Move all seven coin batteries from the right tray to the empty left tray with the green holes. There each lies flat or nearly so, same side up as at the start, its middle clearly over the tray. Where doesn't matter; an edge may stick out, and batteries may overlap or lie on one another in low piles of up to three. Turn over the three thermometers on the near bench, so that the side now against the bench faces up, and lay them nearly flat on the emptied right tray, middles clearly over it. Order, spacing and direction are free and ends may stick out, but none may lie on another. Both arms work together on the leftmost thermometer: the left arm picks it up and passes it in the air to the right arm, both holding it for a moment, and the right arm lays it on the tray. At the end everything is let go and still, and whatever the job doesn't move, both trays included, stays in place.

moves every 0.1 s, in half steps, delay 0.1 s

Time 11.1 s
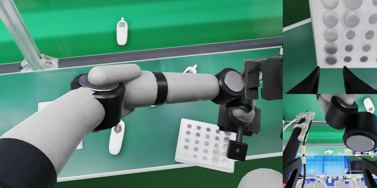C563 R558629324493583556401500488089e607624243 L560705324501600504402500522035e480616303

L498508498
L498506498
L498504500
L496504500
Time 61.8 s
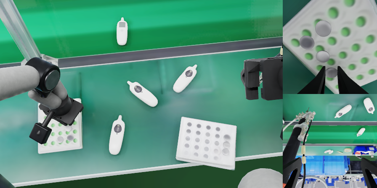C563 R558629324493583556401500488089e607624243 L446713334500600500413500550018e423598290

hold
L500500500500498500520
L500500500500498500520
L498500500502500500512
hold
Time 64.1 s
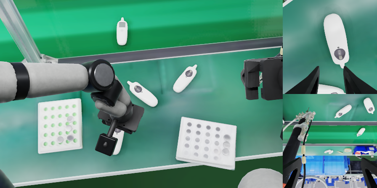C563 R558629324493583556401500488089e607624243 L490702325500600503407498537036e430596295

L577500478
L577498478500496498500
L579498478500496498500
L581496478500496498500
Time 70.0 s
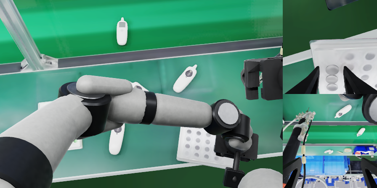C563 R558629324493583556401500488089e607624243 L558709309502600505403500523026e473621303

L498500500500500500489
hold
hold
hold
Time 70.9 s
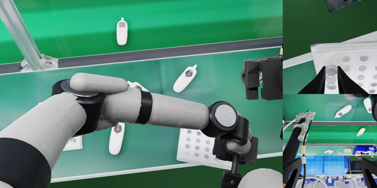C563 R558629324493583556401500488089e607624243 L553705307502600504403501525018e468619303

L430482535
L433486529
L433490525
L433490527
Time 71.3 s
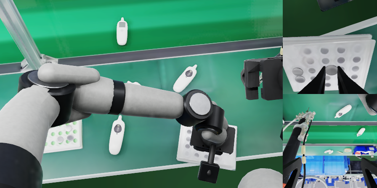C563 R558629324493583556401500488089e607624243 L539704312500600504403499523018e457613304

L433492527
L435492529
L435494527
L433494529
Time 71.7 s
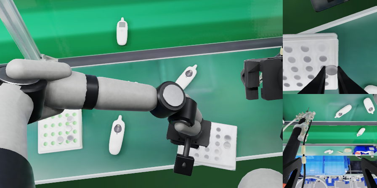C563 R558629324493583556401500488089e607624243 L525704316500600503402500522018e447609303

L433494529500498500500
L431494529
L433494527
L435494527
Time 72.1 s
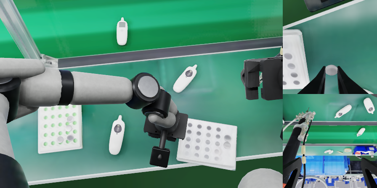C563 R558629324493583556401500488089e607624243 L511704321500600502402500521018e439604300

L433496525
L431496525
L431496527
L431496529500498500500
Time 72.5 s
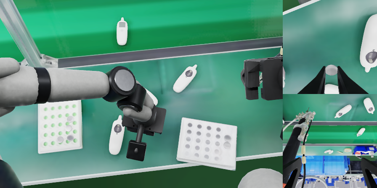C563 R558629324493583556401500488089e607624243 L498704324501600502403501522018e433600297

L428498531
L426498534
L430496533
L430496533
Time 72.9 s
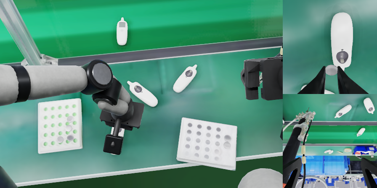C563 R558629324493583556401500488089e607624243 L484705328501600500402501522018e428597294

L430494533
L430494533
L430492535
L430494535502498500500
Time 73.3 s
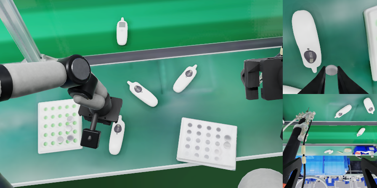C563 R558629324493583556401500488089e607624243 L470706332501600500402501522018e425596291

L432496535
L434500533
L439502528
L462500518
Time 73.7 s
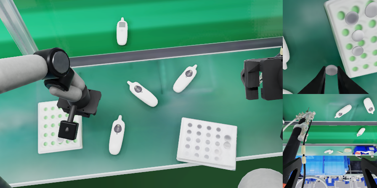C563 R558629324493583556401500488089e607624243 L456707338500600501402500522018e423596290

L474508515
L480514518
L478516516
L489512513
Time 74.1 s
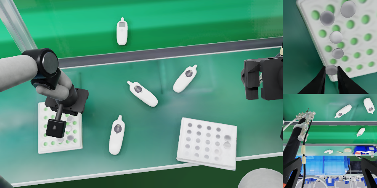C563 R558629324493583556401500488089e607624243 L449710339500600500402500521018e423597290

L495508513
L497504514
L499504512
L499502514
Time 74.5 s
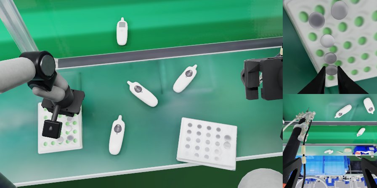C563 R558629324493583556401500488089e607624243 L447712340500600500402500521018e423599290

L499502512
L497502512
L499502512
L501498512
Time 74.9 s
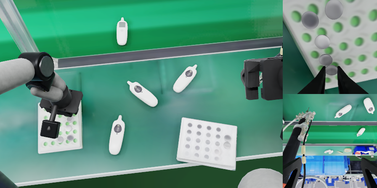C563 R558629324493583556401500488089e607624243 L445713340500600500402500521018e423600290

L505496511
L507494511
L507494511
L507494511
L507496511
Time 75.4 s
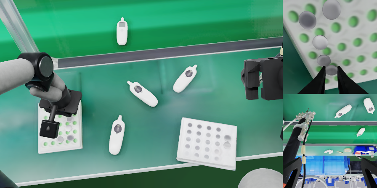C563 R558629324493583556401500488089e607624243 L445713341500600501402500521018e423600290

L503496508
L501498506
hold
hold
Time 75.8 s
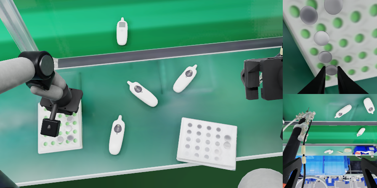C563 R558629324493583556401500488089e607624243 L446713342501600501402500521018e423600291

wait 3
L500500500498500500520
L500500500498500500520
L500500498500500500512
hold
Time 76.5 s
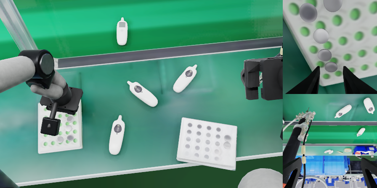C563 R558629324493583556401500488089e607624243 L446713342501600501402500521036e423600291

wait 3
L517466496
L533430491
L549438493
L553468494
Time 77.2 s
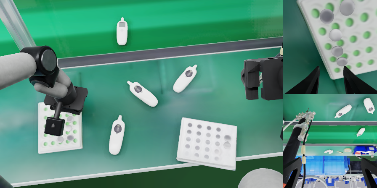C563 R558629324493583556401500488089e607624243 L452703341501600502402501522036e423596290

L554494482
L560500480
L570498487
L568498487502500500500
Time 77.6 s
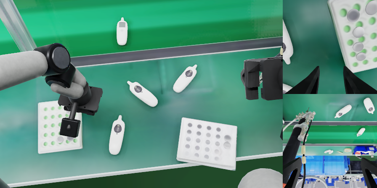C563 R558629324493583556401500488089e607624243 L464703337501600501402500521036e424594291

L566498487
L566498485
L566498485
L566498485
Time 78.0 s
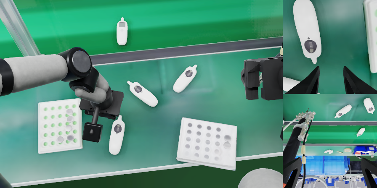C563 R558629324493583556401500488089e607624243 L478703334501600502402500521036e427595293

L566500483
L564500481502500500500
L569502479
L569502477
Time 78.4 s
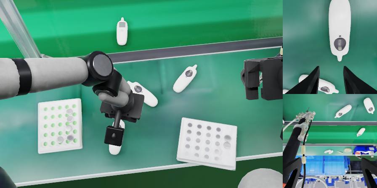C563 R558629324493583556401500488089e607624243 L490702331500600503402500520036e431597296

L566500481
L569498479
L570500481
L568500481
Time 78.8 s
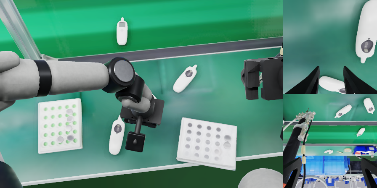C563 R558629324493583556401500488089e607624243 L503703328500600503402499520036e437600299

L570498481
L572496484502498500500
L568496485
L568498483e533530512
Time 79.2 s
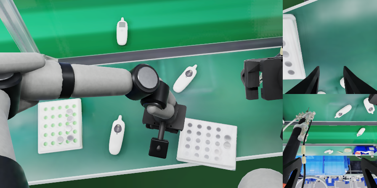C563 R558629324493583556401500488089e607624243 L517702324500600504402500521036e444604302

L570498483e537532510
L566500485
L566500487
L568500489
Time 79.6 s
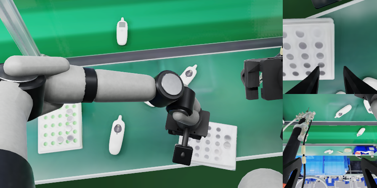C563 R558629324493583556401500488089e607624243 L530702321500600504402500521036e452609304

L566498485
L568498483502498500500
L568500485
L564500485
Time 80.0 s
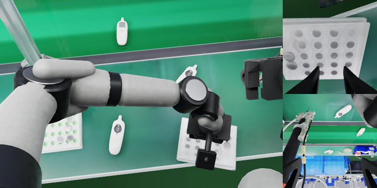C563 R558629324493583556401500488089e607624243 L544702318501600505402500520036e461613305

L554504488
L543508493
L533508493
L527506493
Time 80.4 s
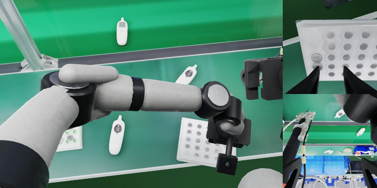C563 R558629324493583556401500488089e607624243 L554702315501600504402501520036e469616304

L521506496
L514506500
L510506499
L508506501
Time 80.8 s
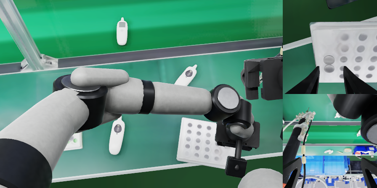C563 R558629324493583556401500488089e607624243 L558703314502600503402501520036e473618304

L502506502
L498508504
L493514505
L496516504
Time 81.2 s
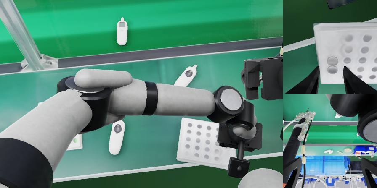C563 R558629324493583556401500488089e607624243 L559704314501600504402500520036e474618304

L498512502
L500506502
L500504504
L500504504
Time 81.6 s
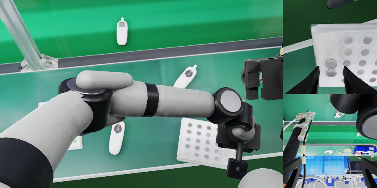C563 R558629324493583556401500488089e607624243 L558705314500600504402500520036e474619303

L500504502
hold
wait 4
L502506502
L502510502
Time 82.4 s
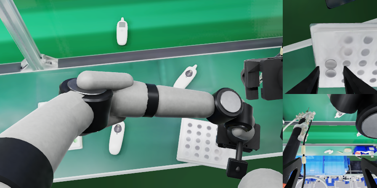C563 R558629324493583556401500488089e607624243 L559706314500600504402499520036e475619303

L500510498
L500508496
L502508498
L500508500
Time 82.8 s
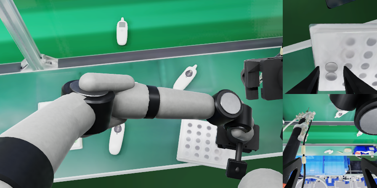C563 R558629324493583556401500488089e607624243 L559708314500600504402499519036e475620303

L500508498
L500506498
L500504498
L498504496
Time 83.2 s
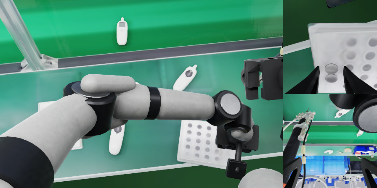C563 R558629324493583556401500488089e607624243 L559709314500600505402500519036e476621303

L498504498
L498504498
L496504498
L496504498
L496504498
L498504496
L498502496
L496502498500500500479
L496502498500500500479
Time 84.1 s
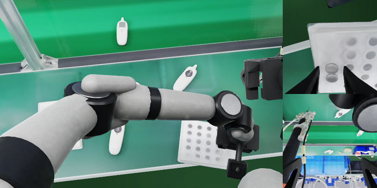C563 R558629324493583556401500488089e607624243 L560709314501600505402500519026e476621302

L496502498500500500489
L496502500
L494502499
L494504499
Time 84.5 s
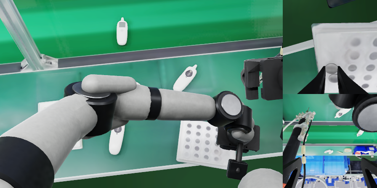C563 R558629324493583556401500488089e607624243 L560709314501600505402500520018e476621303

L494494495
L495482489
L468474495
L449466507
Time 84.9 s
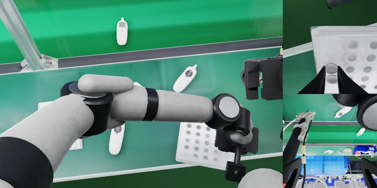C563 R558629324493583556401500488089e607624243 L557707312501600505402500521018e472620303

L440470518
L439478522
L440482516498498498500
L444486514
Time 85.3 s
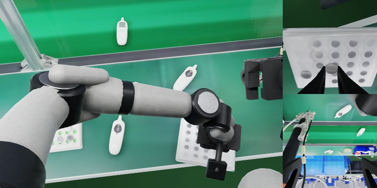C563 R558629324493583556401500488089e607624243 L543704314500600505402499520018e461615304

L440490516
L440488512
L444490512
L440494512
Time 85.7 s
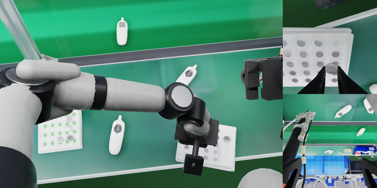C563 R558629324493583556401500488089e607624243 L530704316500600504402500519018e450610303

L439494510
L442494512500502500500
L440494516
L440492514
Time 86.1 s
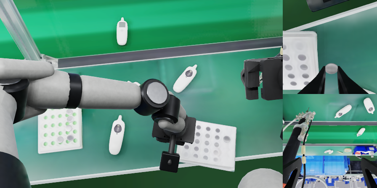C563 R558629324493583556401500488089e607624243 L516704318500600503402499519018e441606301

L443494510
L442494512500502498500
L440494512
L442494514
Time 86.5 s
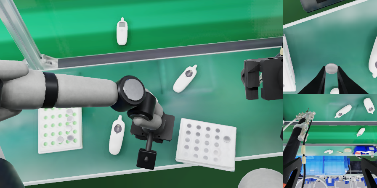C563 R558629324493583556401500488089e607624243 L502705319500600502402499520018e434601297

L440494514
L442492514
L444494512500500498500
L442494514
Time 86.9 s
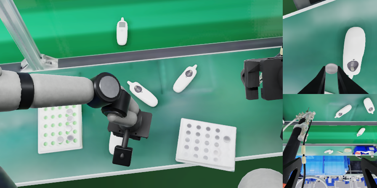C563 R558629324493583556401500488089e607624243 L489705321500600502402500519018e428597293

L438496515
L438496517500502500500
L436496519
L436494519
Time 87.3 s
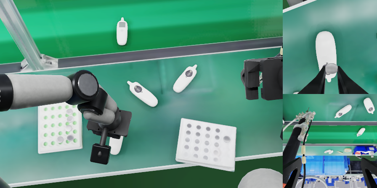C563 R558629324493583556401500488089e607624243 L477705322501600501402500521018e423594289

L438496517
L434498517
L436496517
L438496515
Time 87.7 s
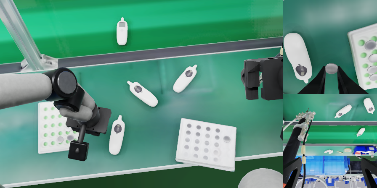C563 R558629324493583556401500488089e607624243 L463706324501600501402501521018e420592286

L438500517
L440502518500500498500
L444504516
L469500511
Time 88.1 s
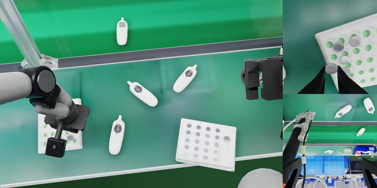C563 R558629324493583556401500488089e607624243 L449707327500600501402500521018e418591284

L485508508
L487514511
L483518510
L491512511
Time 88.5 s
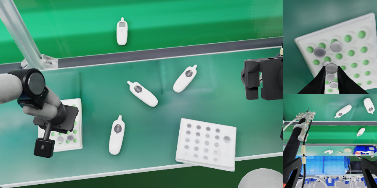C563 R558629324493583556401500488089e607624243 L443710327500600500402500520018e417593283

L497508512
L502504514
L504502515
L504502515
